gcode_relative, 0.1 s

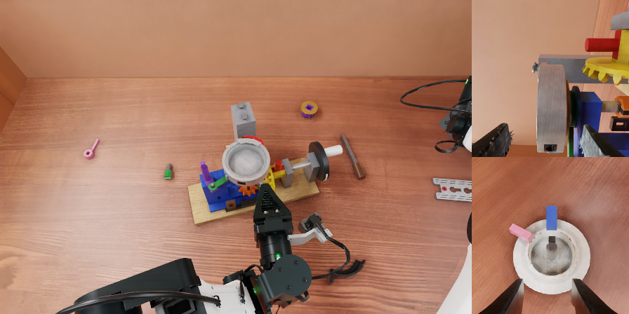R 521 -501 78, 43 -59 -68, -81 -58 -2, 33. L 297 -3 168, 99 16 -2, -2 0 -100, 49. Camera 54 8 754, 49 8 -87, 5 -100 -6

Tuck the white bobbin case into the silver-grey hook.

T1 G91 G1 X3.1 Y-3.7 Z-6.1 A0.4 B0.7 C0.1 S32.8
T2 G91 G1 X0.0 Y0.0 Z0.0 A0.0 B0.0 C0.0 S50.3
